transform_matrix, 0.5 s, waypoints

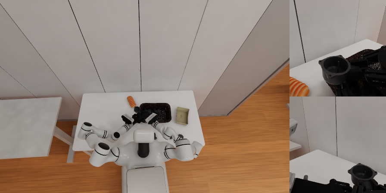R 388 5 208, 72 60 -34, 64 -76 0, 20. L 370 10 170, 68 -57 -47, -64 -77 1, 54. Camera -190 -2 1444, 51 -3 -86, -5 -100 0
right matrix: 0.260 0.645 0.719 0.388 0.225 -0.764 0.604 0.005 0.939 0.005 -0.344 0.208; gripper: 0.020
left matrix: 0.365 -0.638 0.678 0.370 -0.290 -0.770 -0.569 0.010 0.885 0.011 -0.466 0.170; gripper: 0.054

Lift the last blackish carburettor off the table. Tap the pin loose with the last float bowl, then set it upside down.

right matrix: 0.267 0.643 0.718 0.396 0.232 -0.766 0.599 0.013 0.935 0.006 -0.354 0.210; gripper: 0.000
left matrix: 0.363 -0.627 0.689 0.374 -0.293 -0.779 -0.555 0.016 0.885 0.000 -0.466 0.170; gripper: 0.013
